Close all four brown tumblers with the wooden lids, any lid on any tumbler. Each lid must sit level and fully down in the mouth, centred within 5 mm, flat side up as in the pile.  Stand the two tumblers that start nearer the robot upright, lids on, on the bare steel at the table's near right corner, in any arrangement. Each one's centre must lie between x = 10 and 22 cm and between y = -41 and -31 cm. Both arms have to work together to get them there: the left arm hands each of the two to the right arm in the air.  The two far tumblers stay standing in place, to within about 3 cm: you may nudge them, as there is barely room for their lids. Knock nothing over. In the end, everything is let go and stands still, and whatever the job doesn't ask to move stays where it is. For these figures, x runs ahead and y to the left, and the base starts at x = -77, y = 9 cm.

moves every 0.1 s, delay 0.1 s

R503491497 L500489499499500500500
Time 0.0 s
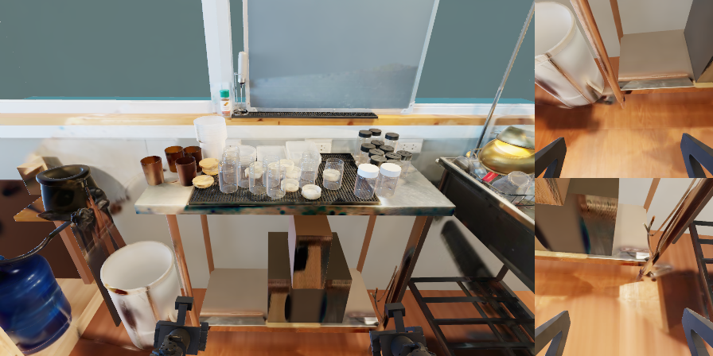C529 R588694364509563577599485501089e580662213 L442693368491561579599513502089e452662216 E500529

R507479494500498501500 L501483497497500500500
R510468489 L501468497496501499500
R517462487500498501500 L500461498496501499500
R518456485500497501500 L498450499496501499500
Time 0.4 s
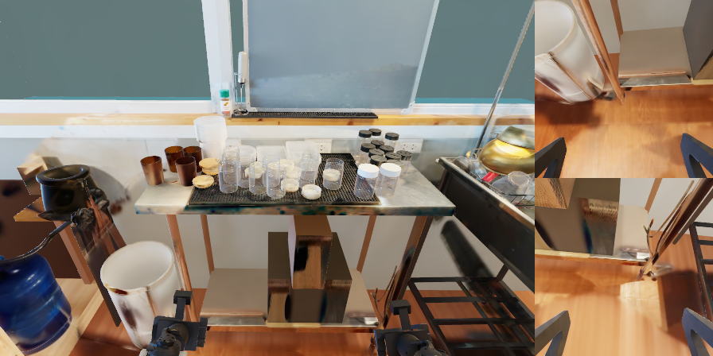C529 R591684360507564577599486502089e584661211 L442682366491564576599512501089e449662218 E500529

R517452483500496501500 L496450494496500500500
R512467489 L499464499497500500500
R512467488500497501500 L497459496494501501500e357451526
R513460484499496502500 L494445492490501501500e348434538
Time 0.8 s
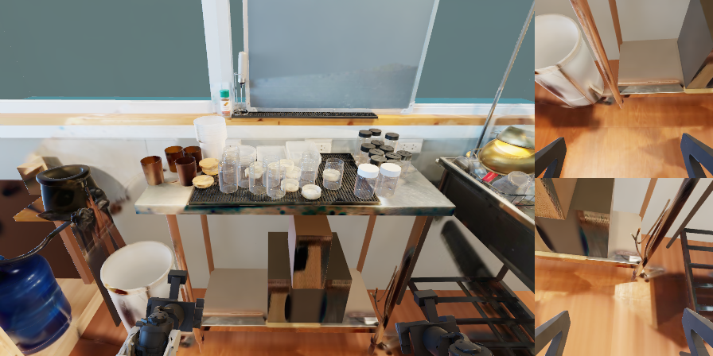C529 R597671356504564577599487505089e593660208 L442669368492564577600510502089e439660221 E500529

R514447481500495502500 L491429489488501501500e345420548
R526438479500495499500e633441493 L491410488486501501500e343403559
R521449480499495499500e618443495 L490423485486501502500e357404554
R520438474498494500500e621431494 L489415481484501502500e365398557
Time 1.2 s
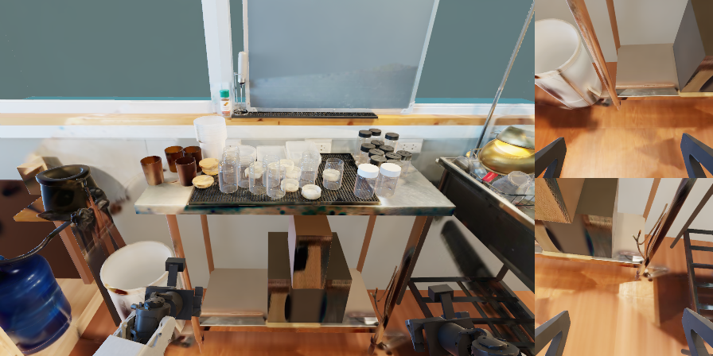C529 R600662352500564577599490508089e608655206 L443659369494564576600507501089e419653227 E500529

R514449477497494500500e606435496 L488430478484500503500e379401550
R518439473497494500500e600421491 L486420477482500503500e366359553
R514448477497495500500e586427493 L485432477484500504500e368341553
R516439474497494500500e579427491 L480422475482499503500e360292562
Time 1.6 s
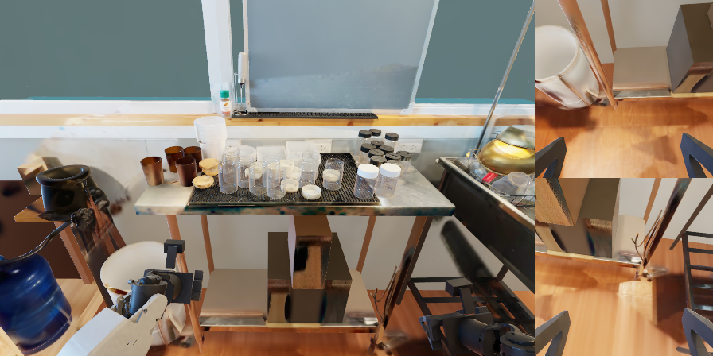C529 R603652348497564576599492511089e628644204 L445646370498567575600506498089e402641236 E500529

R513452480498495500500e566439494 L471436474483496504500e375305554
R515448478498495500500e559444492 L464429471481494504500e382288551
R509463483498495500500e546454495 L456441468480492504500e395302540
R504477490499497499500e534464498 L448449467481490504500e405315530
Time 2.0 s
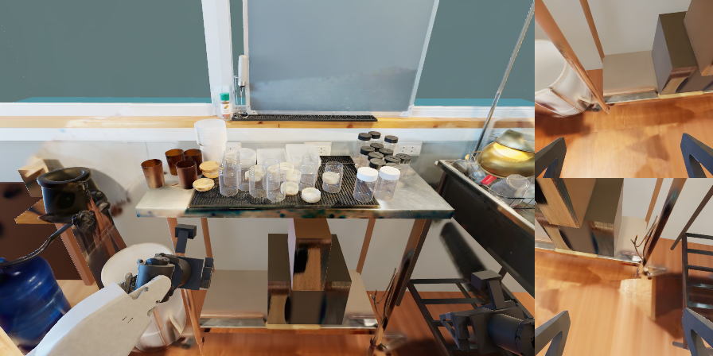C529 R608634341493566575599493515089e644625201 L453631370504567574599505490089e388620246 E500529

R499492496 L441457466481488504500e414327520
R496499497 L435463466482486504500e422340512
R496500498e519478502 L431469467483485504500e430352505
R497498499e524470505 L430474468484484504500e437365499
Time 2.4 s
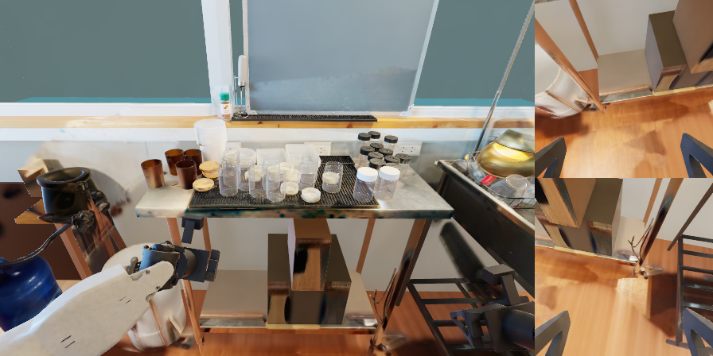C529 R610630340493566575598492516089e652616200 L456625370506569572599506486089e380606253 E500529

R498497499e526467506 L430478470485484503500e444378494
R501495500 L432481472487484503500e451391491
R499497500 L435484474488484502500e457403488
R504479492500499502500e523462497 L438463476487485501500e461398489
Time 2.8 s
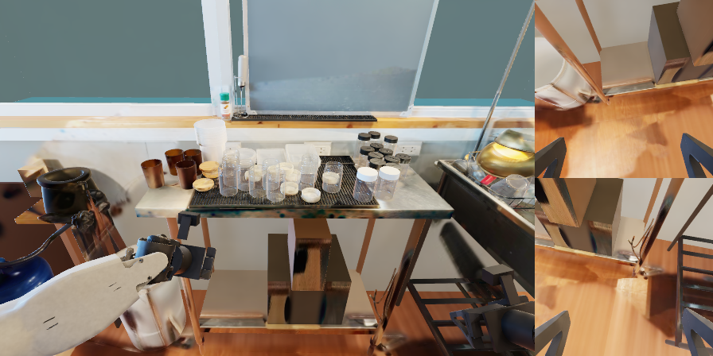C529 R610630340493566575598491517089e658608201 L454622368503573569599507487089e374592256 E500529

R512459484499497502500e528452489 L443441477487486500500e464383492
R512464487499497499500e528450492 L449443480489488500500e469394491
R504481491499497499500e522458498 L453448482490488500500e473404490
R502479486497496500500 L454431481488488499500e475390490
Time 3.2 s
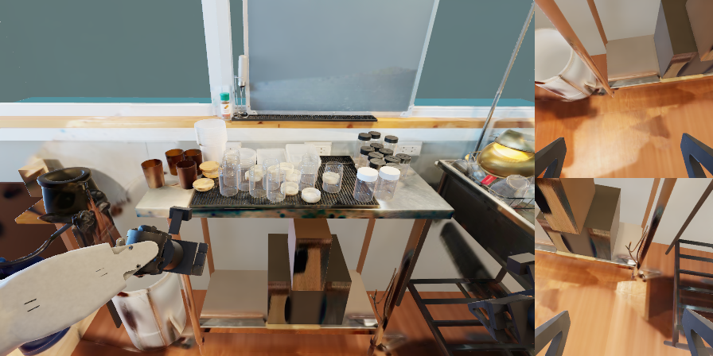C529 R614619338492565576598492517089e663599198 L450618366501575566599508490089e369580257 E500529

R501486488497497501500 L456436482489489499500e477399488
R501487496e511479499 L458441484491489498500e479411487
R503479492499498502500e510486496 L460427484490490498500e482400486
R503481492e510487496 L463437484490490498500e484411486
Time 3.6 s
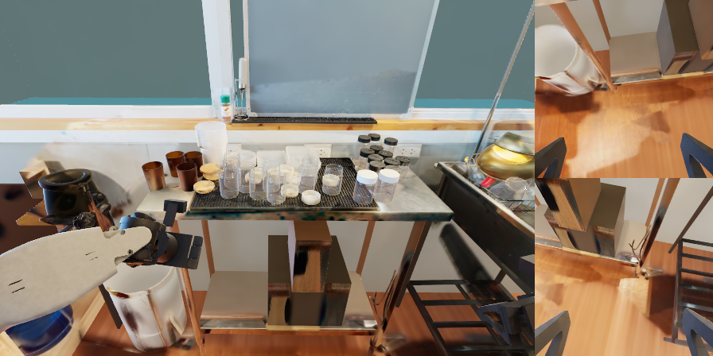C529 R613618333489567574598494519089e660595194 L445614367500578563599508490089e364572262 E500529

R507468490500498501500e506484491 L464420483489491497500e486398485
R501485491e506485495 L467422485490491497500e487406484
R499491496 L467427486491491497500e488414484
R493503499 L469434487492492497500e489422483
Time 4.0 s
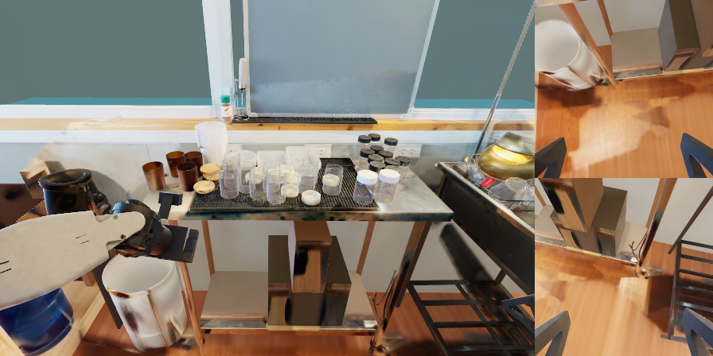C529 R616608330488567574598495521089e661591190 L444609366500580560599508490089e362564262 E500529

R502480494499498501500 L468417487494494497500e488422478
R496498502500499500500 L472445488494492498500e491434483
R500485499501499500500e502475495 L473429488495494497500e491428481
R495493495498497501500e501466494 L477435489493493497500e493427485
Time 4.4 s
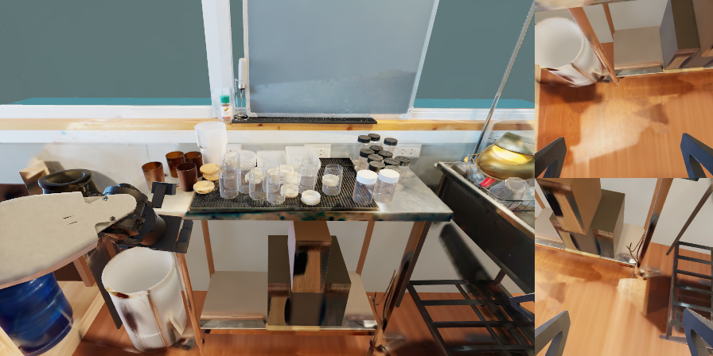C529 R617607329487567573598495522089e661591188 L442603365499581558599507492089e361556262 E500529

R509464492500498500500 L477420490496496497500e492428481
R495493502500500501500 L481454493495495498500e495447489
R501484498500500501500 L483448494497497498500e495451488
R497490495498497502500 L488465494494496498500e497456492
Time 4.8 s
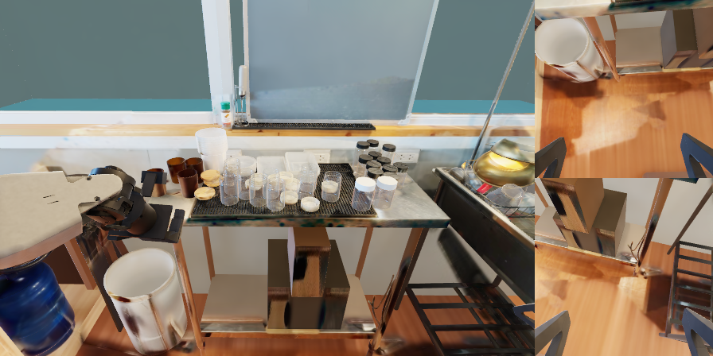C529 R621609326485567572597496524089e664589184 L441595362498583556600505495089e363549257 E500529

R509460494501498500500 L490455496497499498500e496464491
R502472495e493472491 L493463498498499500500e498463496
R500484498e493473494 L497478500495498500500
R501474494500498502500 L499474499497500499500
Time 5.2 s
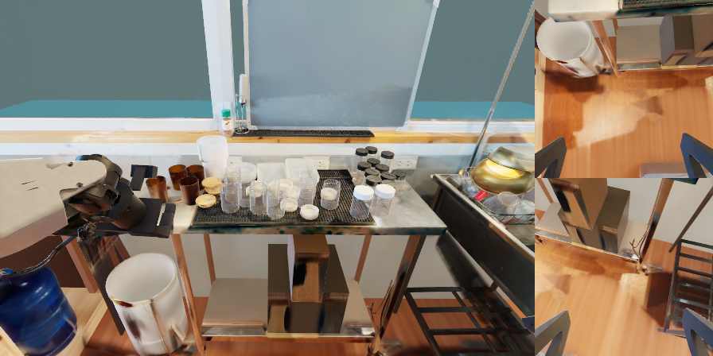C530 R624615323483568571596496527089e665595181 L438596357498584554600504497089e364551250 E500529

R503470496500498502500 L498479497496500499500e500474500
R504479501 L497489497495499500500e501463502
R494497501e495472498 L498495498494497500500
R502475494499497501500e492472492 L498472500498500499500
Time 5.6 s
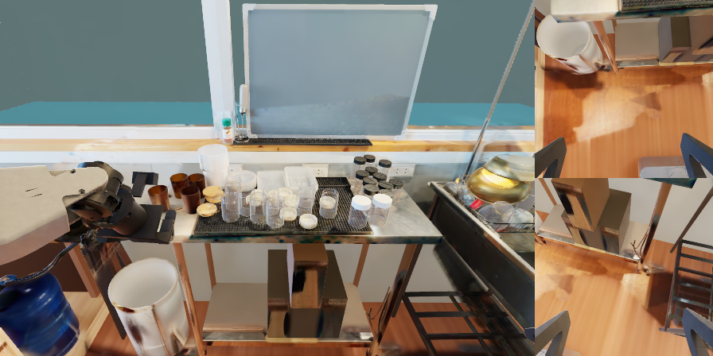C529 R625619322482569570596497528089e662595179 L437600358499586551600503497089e363552253 E500529

R504468497501498501500 L501470502498500499500
R505476503 L499488498494498500500
R498482496499498502500 L497487496495500500500e500461501
R499480496499497502500e493472494 L497488496493498500500
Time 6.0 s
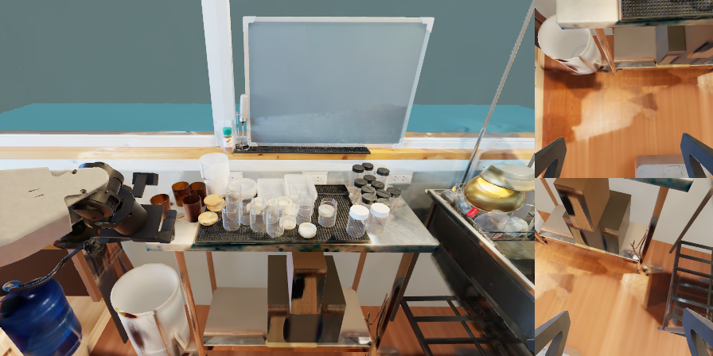C530 R625625317481569570596498528089e655599172 L436603358500587549600502496089e360554254 E500529

R507467496e491473493 L499464501499501499500e500473499
R501476498 L499470502499500499500
R500482501 L497493496493498500500
R498482499500497501500e494470497 L496495494492497500500e501466503
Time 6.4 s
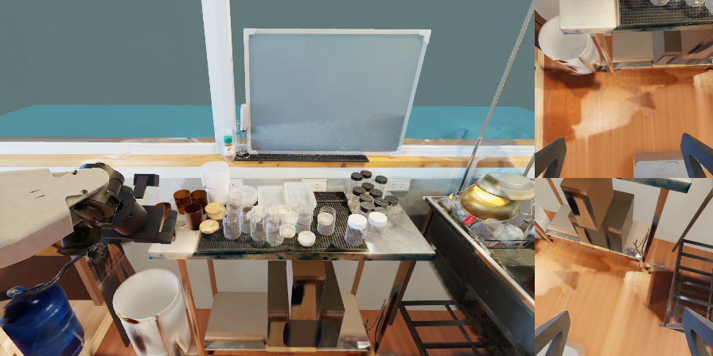C530 R630625316479569570596499529089e655599171 L439600359501587549600500497089e363553253 E500529

R503474496500497501500e492471495 L498483496496500500500e501470501
R503475499 L499479499496498500500e502466503
R501485502 L500485501497498500500
R497491503e499486502 L499495500496499500500
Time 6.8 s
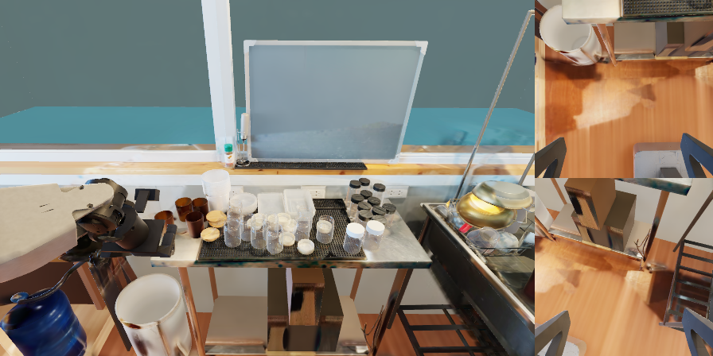C529 R632630314477569569595500532089e655601169 L438606357501589546600500499089e365556252 E500529

R497491504e500495504 L500501498497500500500
R497490506 L500503498
R496495504 L499502499
R497498502
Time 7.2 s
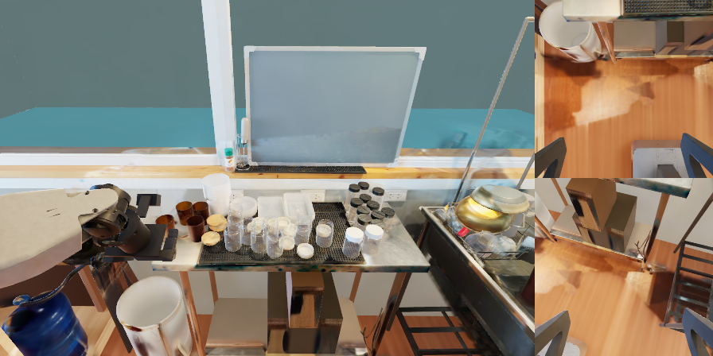C529 R630633312478569569595500530089e649604166 L437610357501590544600500498089e362557254 E500529

R498498501
R499498501
R500498501
R500498501
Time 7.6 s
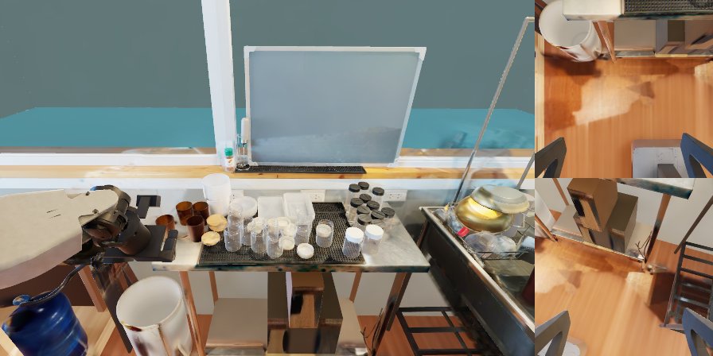C529 R629634312478569569595500531089e650603167 L437611357501590543600500498089e362557255 E500529

R500497500 L501498500
R500497500 L501498500
R500498500 L500498500
R500498500 L500497501
R500498500 L500498500
R500498500 L500498500
R500498500 L500498500 B505500499
R500498500 L501498500 B510500499
R500498500 L501498500 B515499500
R500498500 L500498500 B518499500
R500497500 L500497500 B519499500
R500498500 L500498500 B520499500
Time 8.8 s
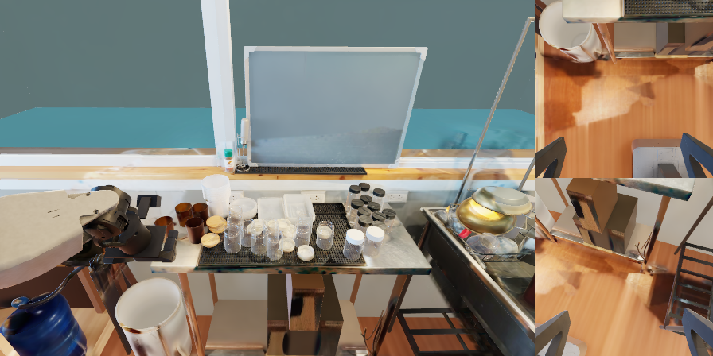C529 R633633321475569568594500534089e658602176 L439610359500590543600500502089e368556254 E500529

R500498500 L500498500 B520499500
R500498500 L500498500 B520498500
R500498500 L500497500 B520498500
R500498500 L500497500 B520498500
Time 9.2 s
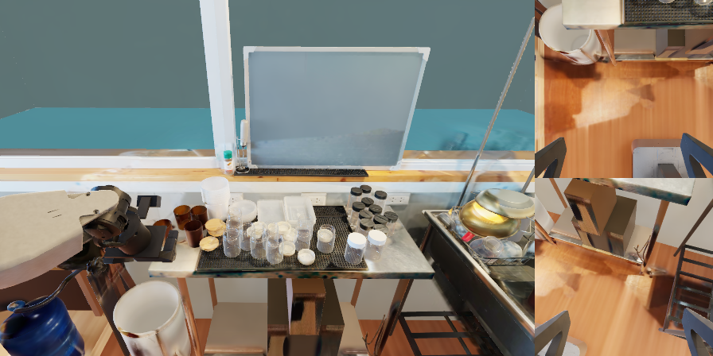C529 R633635317476569569595500533089e656604171 L440613358500590543600500500089e367558255 E500529

R500498500 L500498500 B520498500
R500498500 L500498500 B520498500
R500498500 L500497500 B519497500
R500498500 L500497500 B519497500
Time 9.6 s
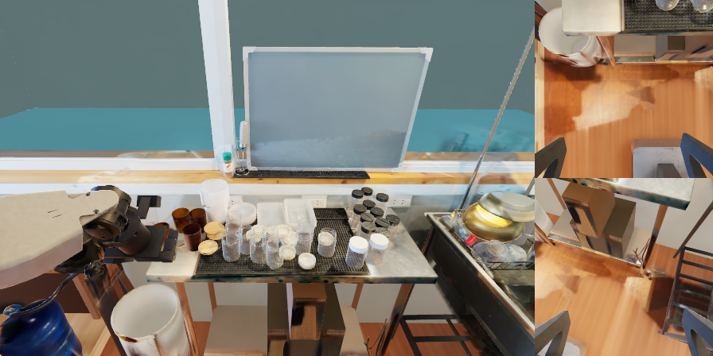C529 R629634318476569569594500533089e652603173 L436611359500590543600500500089e363557256 E500529

R500498500 L500498500 B519497500
R500498500 L500498500 B520498500
R500498500 L500498500 B520498500
R500497500 L500497500 B520498500
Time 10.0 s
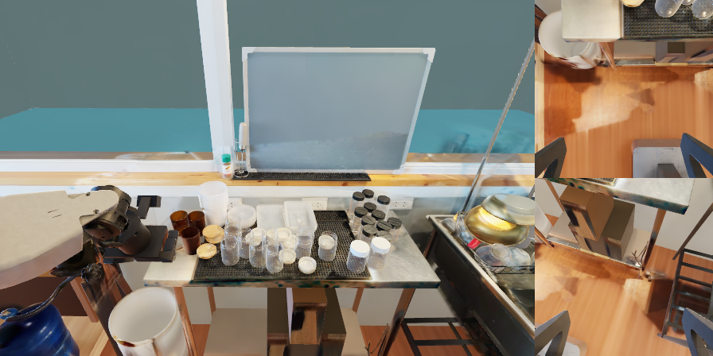C529 R633636318477569569595500532089e655606173 L440614361501590543600500499089e367560258 E500529

R500497500 L500497500 B520497500
R500498500 L500498500 B520497500
R500498500 B519497500
R500498500 L500498500 B519497500
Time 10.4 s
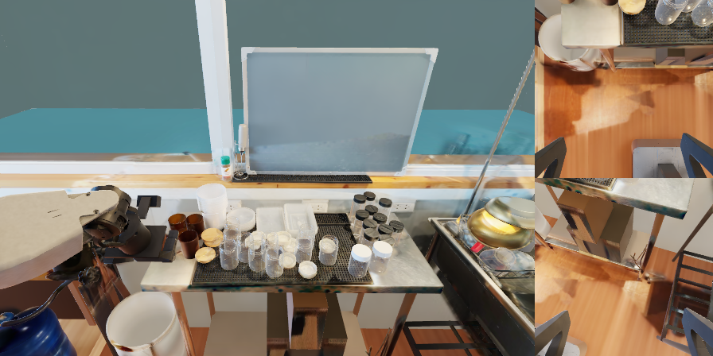C529 R629635315477569569595500532089e651604169 L436612357501590543600500499089e363558254 E500529

R500498500 L500498500 B519498500
R500498500 L500497500 B520498500
R500498500 L500498500 B520498500
R500498500 L500498500 B520498500
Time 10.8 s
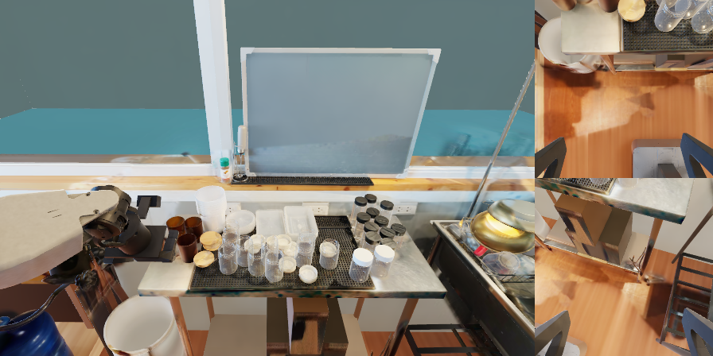C529 R630632315477569569595500532089e651602169 L437610358501590543600500499089e363556255 E500529

R500497500 L500498500 B520497500
R500497500 L500497500 B520497500
R500498500 L500498500 B520497500
R500498500 L500498500 B520497500
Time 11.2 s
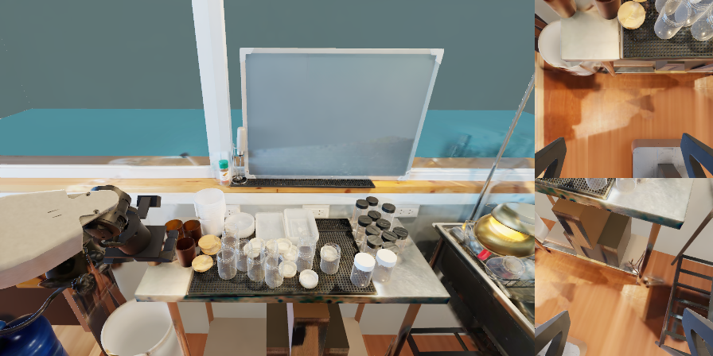C529 R629634318476569569595500532089e651604172 L435612360500590543600500500089e362558257 E500529

R500497500 L500498500 B519498500
R500497500 L500498500 B519498500
R500498500 L500498500 B519498500
R500498500 L500498500 B519497500
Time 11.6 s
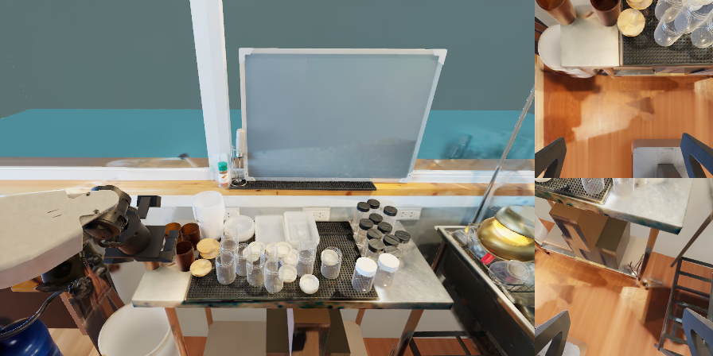C529 R630636315477569569595500531089e651605169 L437614359501590543600500498089e363559257 E500529

R500498500 L500498500 B520497500
R500498500 L500498500 B520497500
R500497500 L500497500 B520497500
R500498500 L500498500 B520498500
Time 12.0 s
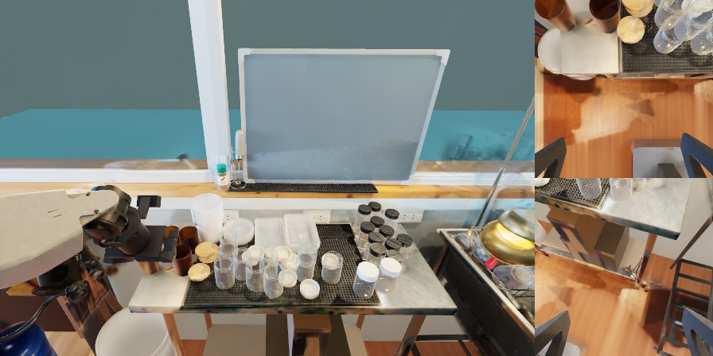C529 R630633317477569569595500532089e652602171 L437610360501590543600500499089e363556257 E500529

R500498500 L500498500 B520498500
R500498500 L500498500 B520498500
R500497500 L500498500 B520497500
R500498500 L500498500 B519497500
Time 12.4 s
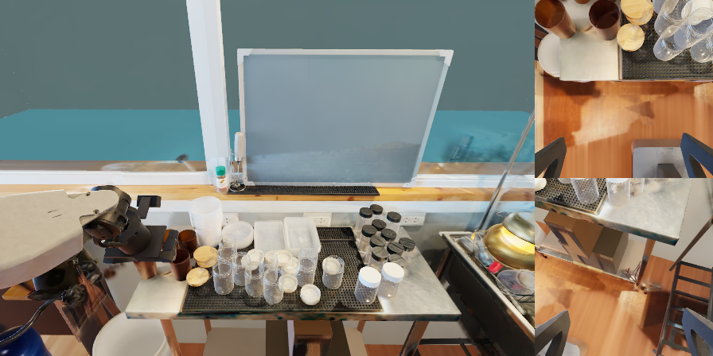C528 R629632317477569569595500531089e650601171 L436610361501590543600500498089e362556259 E500529

L500497500 B519497500
R500498500 L500498500 B519497500
R500498500 L500498500 B520498500
R500498500 L500498500 B520498500
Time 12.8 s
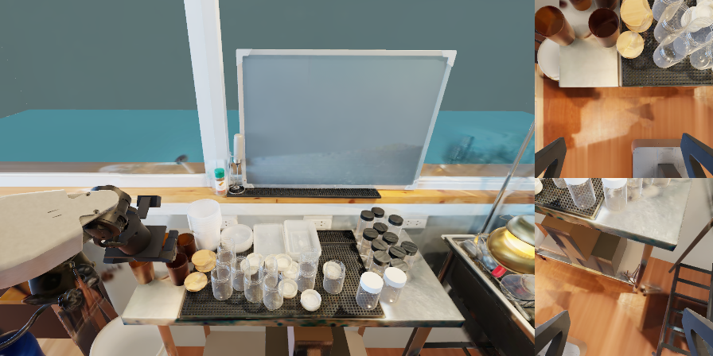C529 R630635317477569569595500532089e651604171 L437613360501590543600500499089e363559257 E500529

R500498500 L500498500 B520498500
R500498500 L500498500 B520497500
R500498500 L500498500 B520497500
R500498500 L500498500 B519497500
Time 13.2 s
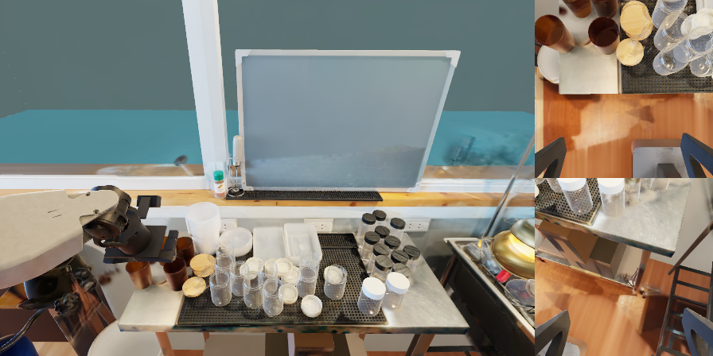C529 R633631316477569569595500532089e654600171 L440608360501590543600500499089e366554257 E500529

R500498500 L500497500 B519497500
R500497500 L500497500 B519498500
R500497500 L500498500 B520498500
R500498500 L500498500 B520498500
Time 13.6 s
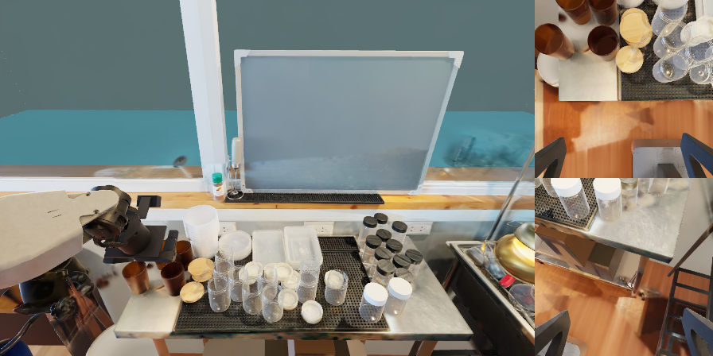C529 R630635316477569569595500532089e652604170 L437613358501590543600500499089e363558255 E500529

L500498500 B520498500
R500498500 L500497500 B520497500
R500498500 L500498500 B520497500
R500498500 L500498500 B520497500
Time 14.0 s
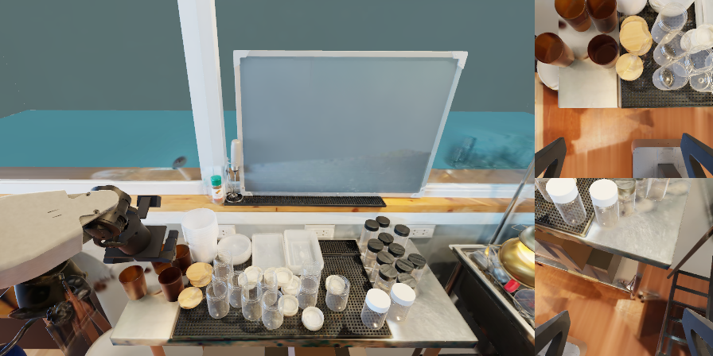C529 R632635315477569569595500532089e655604170 L439613357500590543600500499089e366559254 E500529

R500497500 L500498499 B520497500
R500498500 L500497500 B519498500
R500498500 L500497500 B519498500
R500498500 L500498500 B519498500
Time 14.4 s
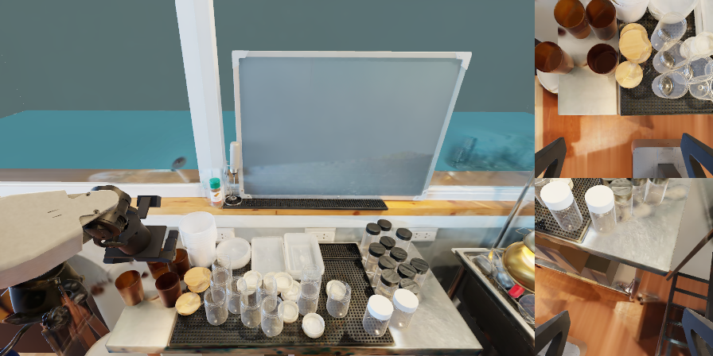C528 R628631319476569569595500532089e650601173 L434609361500590543600500500089e361555257 E500529

R500498500 L500498500 B520497500
R500498500 L500498500 B520497500
R500497500 L500497500 B520497500
R500497500 L500498500 B520497500
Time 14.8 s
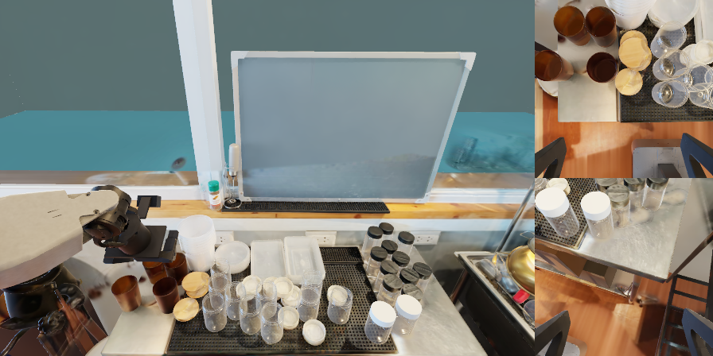C529 R631634318477569569595500532089e653603172 L438611360501590543600500499089e364557257 E500529

R500498500 L500498500 B520498500
L500498500 B520498500
R500498500 L500498500 B519498500
R500498500 L500498500 B519497500
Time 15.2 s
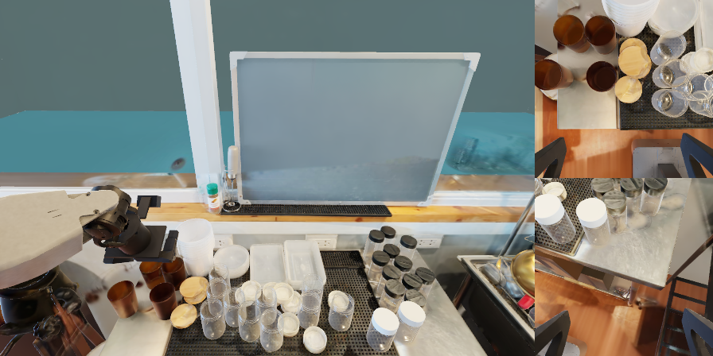C529 R630634319476569569595500532089e652604174 L437612361500590543600500500089e364558258 E500529

R500498500 L500498500 B519497500
R500498500 L500497500 B520497500
R500498500 L500498500 B520497500
R500498500 L500498500 B520498500
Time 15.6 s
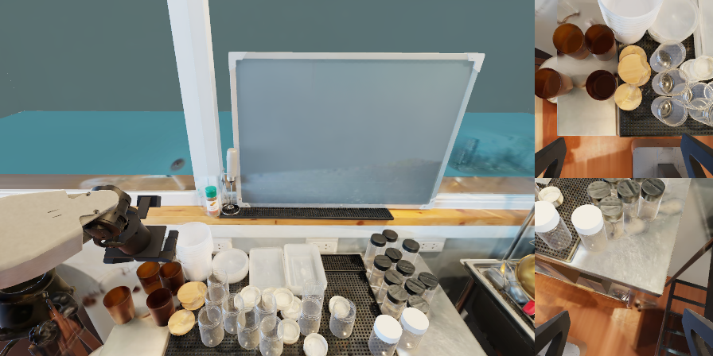C529 R629629317478569569595500531089e649599171 L436607362501590543600500498089e361553260 E500529

R500498500 L500498500 B520498500
R500498500 L500498500 B520498500
R500498500 L500498500 B520498500
R500498500 L500498500 B519497500
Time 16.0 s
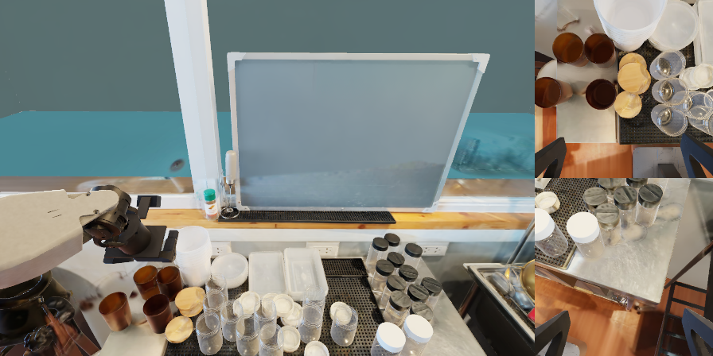C529 R628633316477569569595500532089e650602170 L435610359501590543600500499089e362556256 E500529

R500498500 L500498500 B519497500
R500498500 L500498500 B519497500
R500497500 L500498500 B520497500
R500498500 L500498500 B520498500
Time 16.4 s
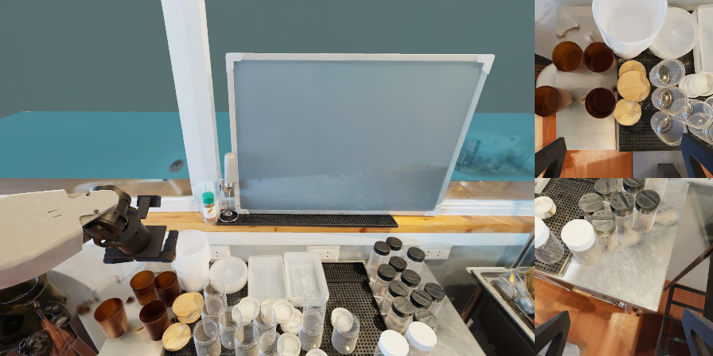C528 R633638319476569569594500534089e658608174 L439616358500590543600500501089e368562254 E500529

R500498500 L500498500 B520498500
R500497500 L500498500 B520498500
R500498500 L500497500 B520497500
R500498500 L500497500 B515497500
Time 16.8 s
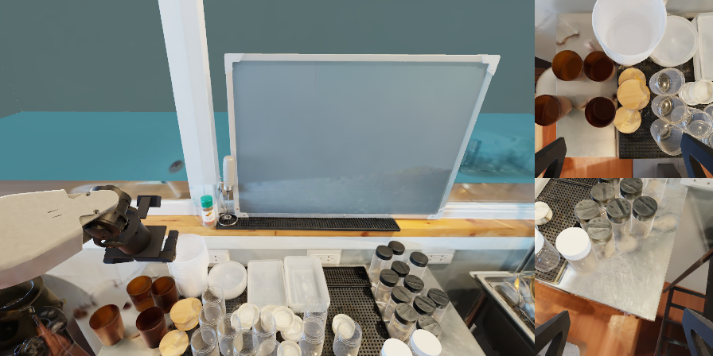C529 R629634318477569569595500532089e652603172 L436612360501590543600500499089e363557256 E500529

R500498500 L500498500 B510498500
R500498500 L500498500 B505498500
R500498500 L500498500
R500497500 L500498500
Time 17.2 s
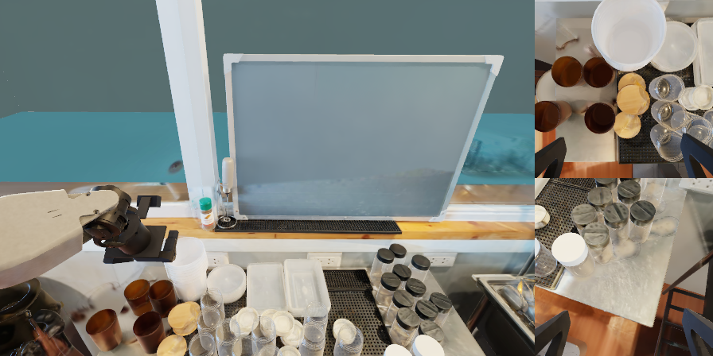C530 R629633316476569569595500532089e651602171 L435610358500590543600500500089e362556255 E500532

R500497500 L500498499 E500630
R500498500 L500498500 E500630
L500497500 E500588
R500498500 L500498500 E500522
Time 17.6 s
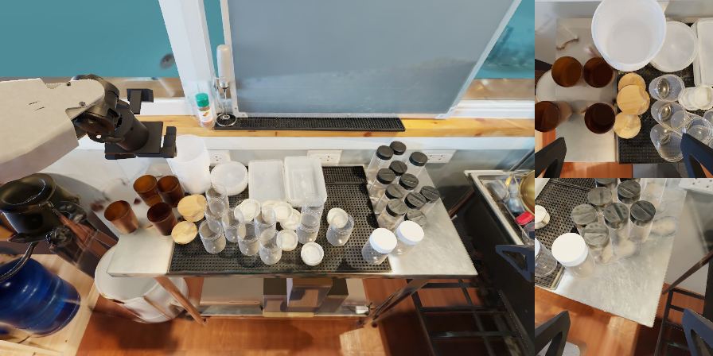C551 R629630313477569569595500532089e650599167 L436607356501590543600500499089e362553253 E500551

R500498500 L500498500
R500498500 L500498500
R500498500 L500503500500503500491
R500497500 L500508499500507500491
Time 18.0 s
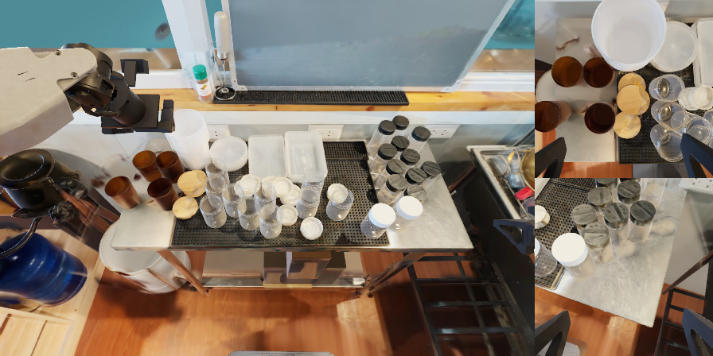C556 R629629312477569569595500532089e652598167 L436607354501590544600500498085e363553251 E500555

R500497500 L498516498500511500495
R500498500 L496521498499512500500
R500498500 L494528497499514501500
R500498500 L495530497499516501500
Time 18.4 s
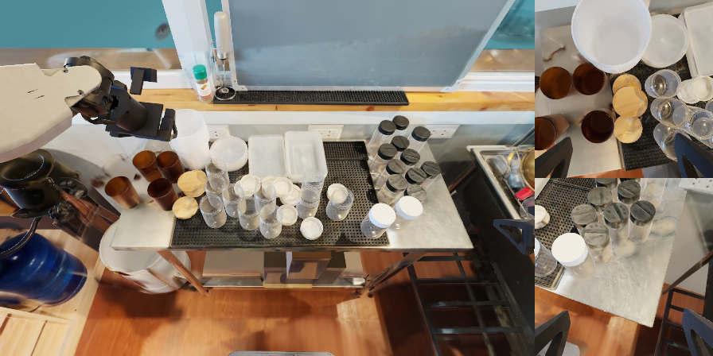C556 R629629312477569569595500532089e652598167 L437614355510589544598500479080e362555249 E500555

R500498500 L495531496499517501500e499513492
R500498500 L494530496499516501500e499514493
R500498500 L495534495498518500500
R500497500 L494540493497519501500
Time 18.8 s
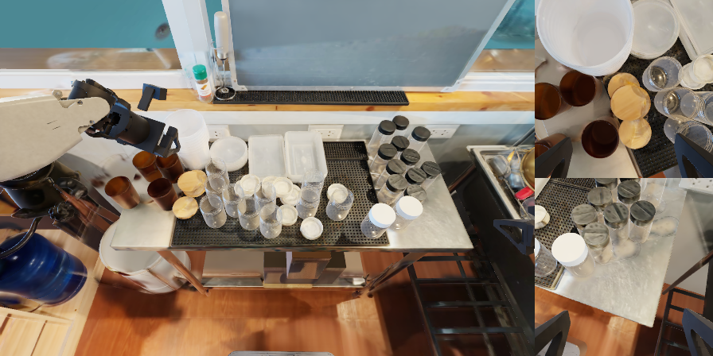C556 R629629312477569569595500532089e652598167 L437622355518589542591500459080e362558247 E500555

R500498500 L493537494498518501500
L495530499500517501500
R500497500 L498526501500516500500
R500498500 L500524502500515500500e504511505
